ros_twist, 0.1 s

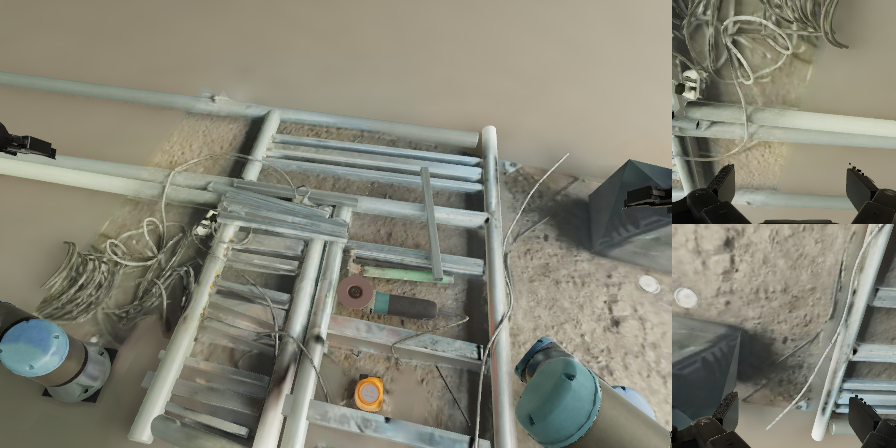R 395 -676 407, 44 3 -90, -1 100 3, 87. L 375 700 429, 50 1 -87, -3 100 0, 88. Camera -221 -70 1110, 57 7 -82, 12 -99 0

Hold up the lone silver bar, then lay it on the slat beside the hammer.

right_twist: {linear: {x: 0.196, y: 0.178, z: -0.133}, angular: {x: 0.17, y: 0.38, z: 0.10}}
right_gripper: {position: 0.087}
left_twist: {linear: {x: 0.000, y: 0.000, z: 0.000}, angular: {x: 0.00, y: 0.00, z: 0.00}}
left_gripper: {position: 0.088}
